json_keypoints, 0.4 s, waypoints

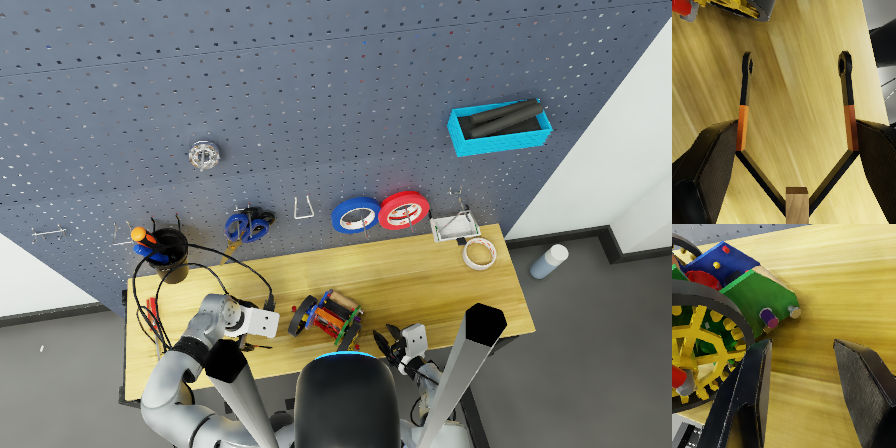R 251 -109 48, 78 52 -35, 42 -85 -32, 35. L 252 175 89, -2 -28 -96, -98 20 -3, 64. Camera 6 17 1128, 43 -3 -90, -4 -100 1
{"right": {"points": [156.8, -171.3, 90.2, 239.4, -86.2, 57.3, 262.1, -132.5, 39.6]}, "left": {"points": [254.6, 208.0, 204.5, 210.9, 182.9, 87.8, 292.7, 166.1, 90.7]}}

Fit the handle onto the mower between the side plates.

{"right": {"points": [156.8, -171.3, 90.3, 239.4, -86.2, 57.3, 262.1, -132.6, 39.6]}, "left": {"points": [256.4, 157.4, 254.1, 225.9, 169.5, 133.5, 280.7, 125.8, 135.6]}}
